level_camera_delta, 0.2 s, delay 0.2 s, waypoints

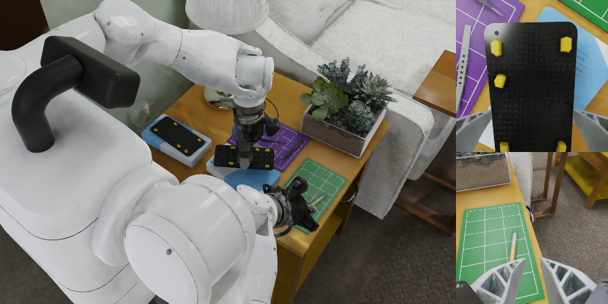R 196 983 642, 58 64 50, 65 0 -76, 22. L 48 1010 832, 0 100 1, -8 1 -100, 75. Camera 1089, 0 77 64, 100 0 0

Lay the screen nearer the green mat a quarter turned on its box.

R500500500501499501502 L503501502500467499493
